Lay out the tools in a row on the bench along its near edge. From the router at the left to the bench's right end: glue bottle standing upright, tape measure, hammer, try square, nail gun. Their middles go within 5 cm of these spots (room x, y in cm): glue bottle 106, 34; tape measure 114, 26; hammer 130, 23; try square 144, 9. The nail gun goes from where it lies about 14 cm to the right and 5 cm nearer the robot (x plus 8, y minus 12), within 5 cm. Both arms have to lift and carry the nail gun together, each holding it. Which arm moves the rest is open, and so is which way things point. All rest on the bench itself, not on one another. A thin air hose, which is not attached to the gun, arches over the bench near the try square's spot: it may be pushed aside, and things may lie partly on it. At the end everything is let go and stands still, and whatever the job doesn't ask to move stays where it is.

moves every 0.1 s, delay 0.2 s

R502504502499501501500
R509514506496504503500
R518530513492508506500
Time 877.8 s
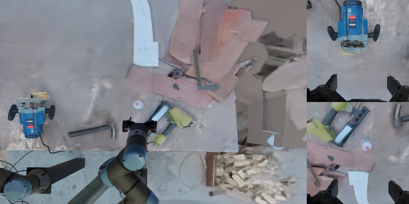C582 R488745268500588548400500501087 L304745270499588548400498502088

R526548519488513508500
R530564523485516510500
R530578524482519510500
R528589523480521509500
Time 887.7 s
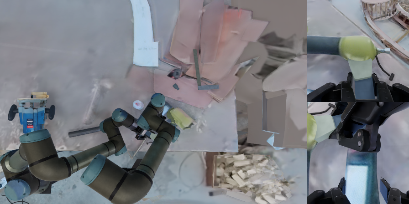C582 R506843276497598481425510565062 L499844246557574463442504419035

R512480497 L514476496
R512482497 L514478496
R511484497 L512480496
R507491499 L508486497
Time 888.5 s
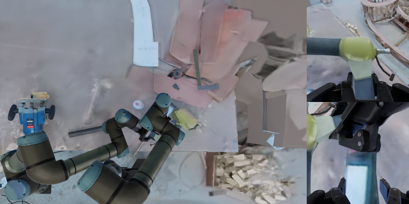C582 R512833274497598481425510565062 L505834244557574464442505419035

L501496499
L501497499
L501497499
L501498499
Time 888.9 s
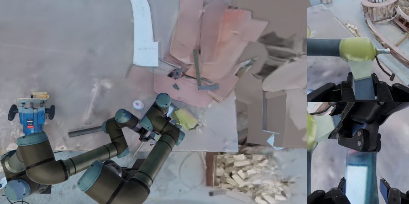C582 R513833275497598481425510565062 L505833244557573464442505419035

L501498499
L501498499
R506500501500503500490 L503499500500504499490
R512501501500507500490 L506499502500507499490
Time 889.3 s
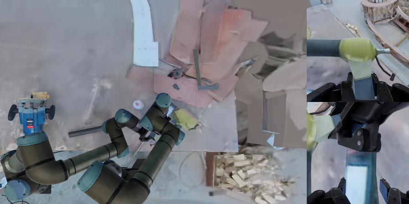C582 R513833275497598481425510565062 L505833244557573464442505419035

R517501501500509500490 L508500503500510499490
R516501501500509500490 L508502503500509500490
R511501501500506500490 L505502501500506500490
R511501501500506500490 L505502502500506500490
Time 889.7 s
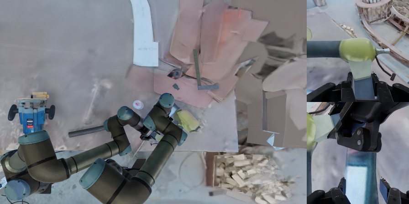C582 R517833275496598481430510571062 L507833245555573459436505424036

R512502501500507500490 L506502502500507500490
R517501501500509500490 L508502503500509500490
R517502500500509500490 L508503503500509500490
R512501501500506500490 L506502502500506500490
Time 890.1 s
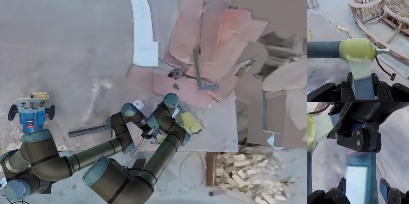C582 R521834275494598481437511577061 L509833246551573455429505429036

R513501501500506500490 L506503502500507500490
R513501501500507500490 L506502503500507500490
R518501500500509500490 L509503503499509500490
R517501500500509500490 L508503503499508500490
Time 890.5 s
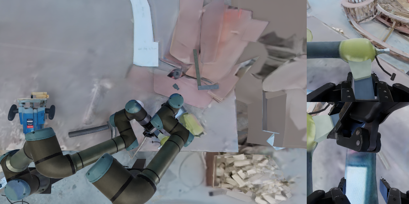C582 R526834275493598482443511582061 L512834247547573451423505436036

R513501501500507500490 L507503503500507500490
R513502501501507500490 L506504503500507500490
R514503501501507500490 L507505504500508500490
R517503500500509500490 L508505504499509500490
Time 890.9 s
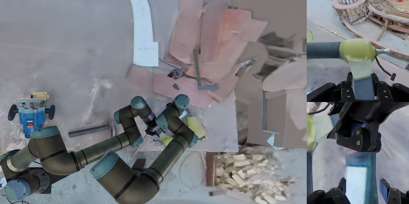C582 R531835274491598483452511587061 L514834248542573446418505444035

R517503501500509500490 L508505505500509500490
R512502500500506500490 L505504503500506500490
R511505500500505500490 L506507502500505500490
R510507500500504500490 L506509501500504500490
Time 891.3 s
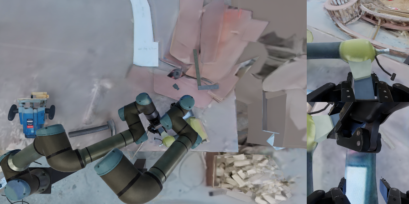C582 R536836274489598484461511591061 L517835250536573442412505452036

R513509499500505500490 L508511501499505500490
R511508499500504500490 L506510501500504500490
R511508499500504500490 L506509500500504501490
R510507500500504500490 L505509501500503501490
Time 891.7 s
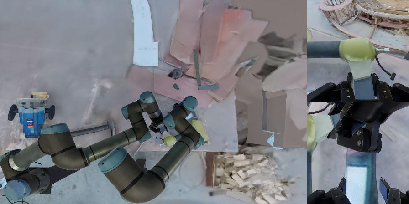C582 R540838274488598485466510593061 L519837250533573440410506457036

R507505500 L504506500
R504505500 L503507499
R503506500 L502508498
R503508500 L502510498
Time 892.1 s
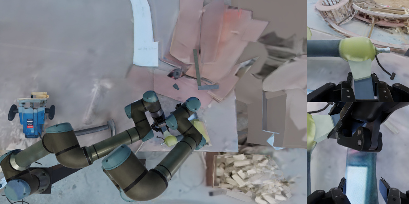C582 R543840274488598485469511595061 L521839251531573439408505460035

R503508500 L502509497
R502507500 L502508498
R503506500 L502508497
R502506500 L502507497
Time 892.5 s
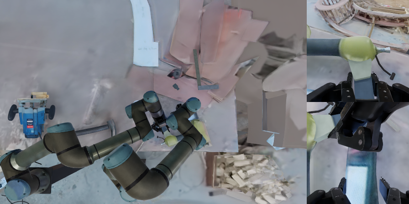C582 R544842273488598485470511595061 L522841251531573439408505460035

R502506500 L502507497
R502505500 L502507497
R502505500 L502506497
R501504500 L501505498
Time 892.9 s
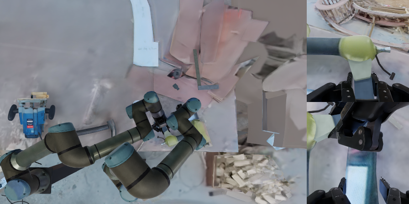C582 R544844273488598485470511595061 L523843251531573439408505460035

R501504500 L501505498
R501504500 L501504498
R501505500 L502504497
R501505500 L502504497
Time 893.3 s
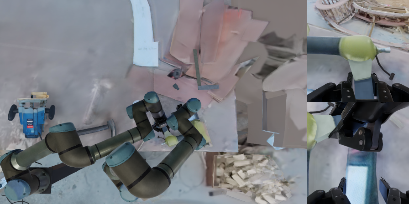C582 R545845273488598485470511595061 L523845251531573439408505460035

R502505500 L502503497
R501504500 L502503497
R501505500 L502503497
R500500500 L500500500
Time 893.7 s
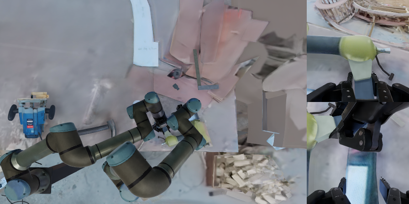C582 R545845273488598485469511595061 L523846251531573439408505460035

R500500500 L500500500
R499496499
R498493500
R498494500
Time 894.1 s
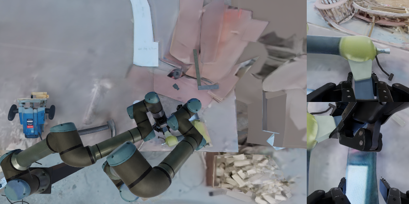C582 R545845273488598485470511595061 L523846250530573439408505460035

R498496500
hold
hold
R499499500500500500527 L500501500501500500528
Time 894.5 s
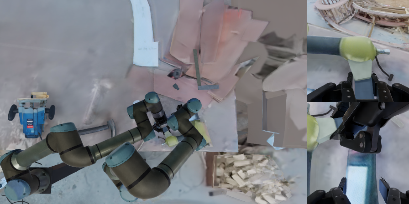C582 R545844273488598485470511595060 L523846250530573439408505460035

R499499500500500500527 L500500500501500500528
R499498500500500500527 L500500500500500500528
R499499500500500500522 L499500500500500500520
R499483500500500500508 L499482501500500500506
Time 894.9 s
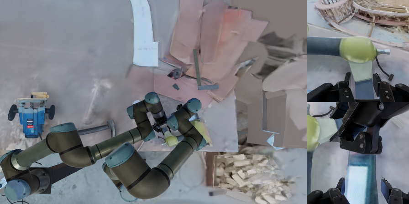C582 R545844273488598485470510595072 L524845250531573439408505460049

R500468500 L498466503
R501455501 L495453514
R501455501 L490456524
R501471501 L492474521
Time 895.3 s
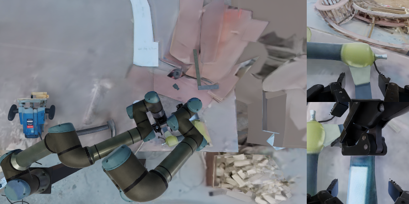C582 R545837273488598485469511595087 L523838251530573439408505460062

R500487500 L496488509
hold
hold
hold
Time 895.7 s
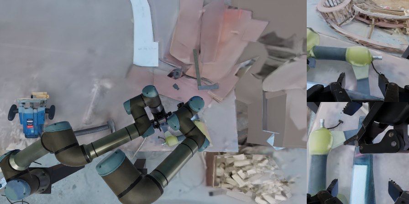C582 R545828273488598485470510595087 L521829256531573439408505460062

hold
L499501500
L496500501502502499500
L490500502504505498500
L485498504508508496500
L479498504510510494500
L474497505512513493500
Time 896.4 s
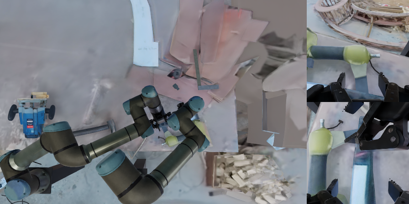C582 R545828273488598485470510595087 L519830257529575440407508464062

L467497505513516492500
L462497507515518492500
L455498506516520492500
L450497506517522492500
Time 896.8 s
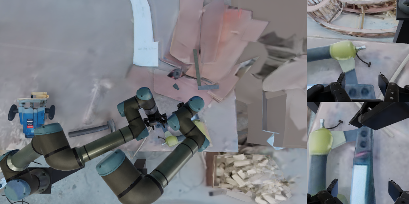C582 R545828273488598485470510595087 L509830258526581447404520482062

L445498505517524493500
L440499505518526493500
L436500503518527494500
L431501502517528494500
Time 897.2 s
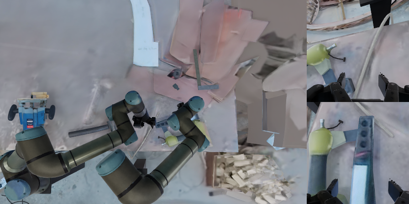C582 R545828273488598485470510595087 L491830260521588458406529514062

L428501501517528496500
L426503501516529497500
L425503500516529498500
L426505498514528499500
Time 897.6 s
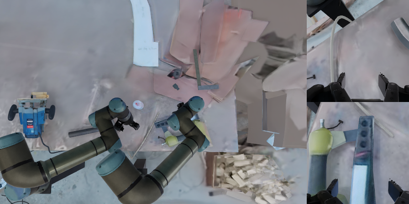C582 R545828273488598485470510595087 L466830260514595471419528552062

L426505498513527500500
L429506497512526501500
L433506497511524501500
L439506497510522502500
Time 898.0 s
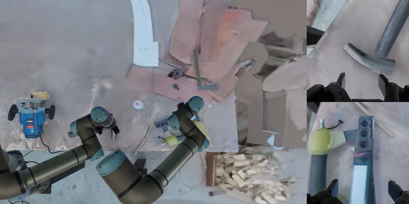C582 R545828273488598485470510595087 L439832259507599485443517580062

L445506497508519502500
L453506497507517502500
L461505497506513502500
L472504499504510502500
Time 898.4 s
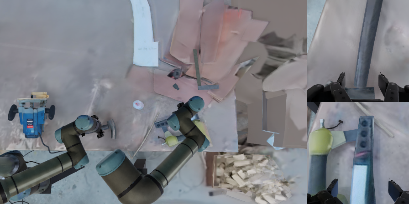C582 R545828273488598485470510595087 L417835258502600495467506594062

L483502499502506501500
L493501500501503500500
L498499500
hold
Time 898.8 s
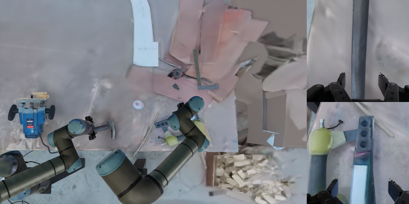C582 R545828273488598485470510595087 L408836257500600499478501597062

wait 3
L500504499
L501508498
L501511497
L501511497
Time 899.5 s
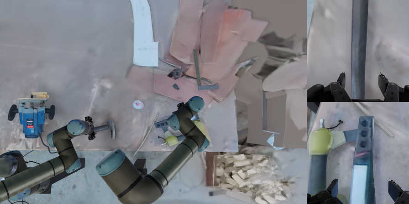C582 R545828273488598485470510595087 L408837257500600500478500598062

L500511497
L500509497
L500509498
L500509499
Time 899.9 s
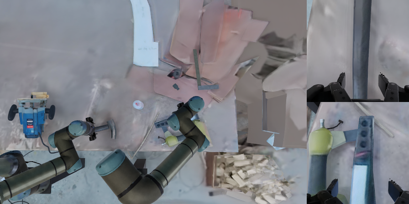C582 R545828273488598485470510595087 L408840256500600500478500598062

L500510500
L500510500
L500509500
L500508500
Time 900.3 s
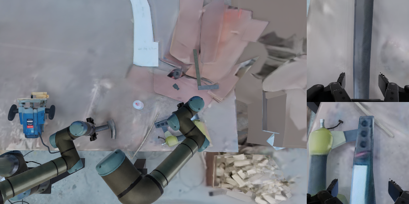C582 R545828273488598485470510595087 L408843255500600500478500598062

L500507500
L500506500
L499506500
L499505500
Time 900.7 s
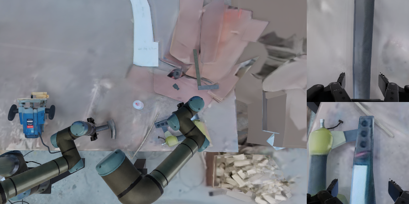C582 R545828273488598485470510595087 L408845255500600500478500598062

L499505500
L500505500
L500505500
L499504500
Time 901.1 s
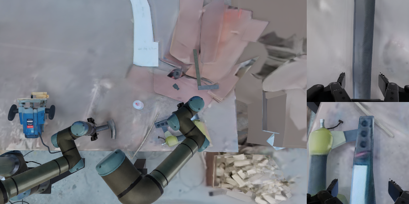C582 R545828273488598485470510595087 L408847255500600500478500598062

L499504500
L499504500
L500504500
L500504500
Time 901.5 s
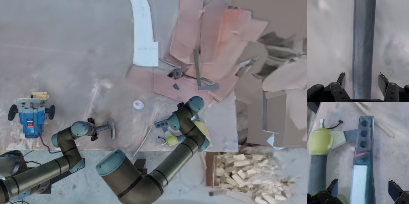C582 R545828273488598485470510595087 L408848255500600500478500598062

L500504500
L499504500
L499504500
L499504500
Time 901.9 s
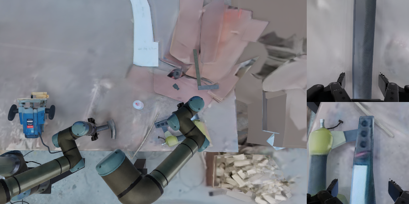C582 R545828273488598485470510595087 L408849255500600500478500598062

L500503500
hold
hold
hold
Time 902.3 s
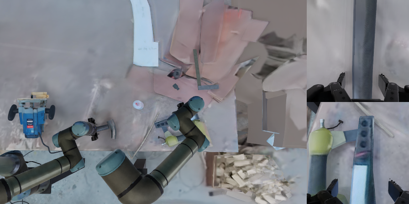C582 R545828273488598485470510595087 L408850255500600500478500598062

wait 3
L500500500500500500460
L500499500500501500460
L500499500500501500460
L500499500500500500460
L500498500500500500464
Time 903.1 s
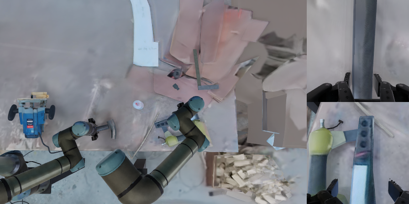C582 R545828273488598485470510595087 L408850255500600500478500598040

L500498500500500500464
L500484500500500500464
L501471501
L501474501
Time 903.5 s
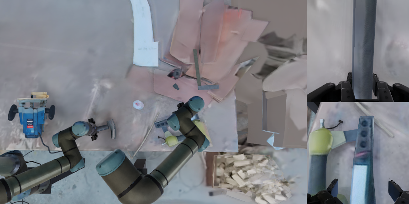C582 R545828273488598485470510595087 L408850255500600500479500598036

L501488500
hold
hold
L501500501
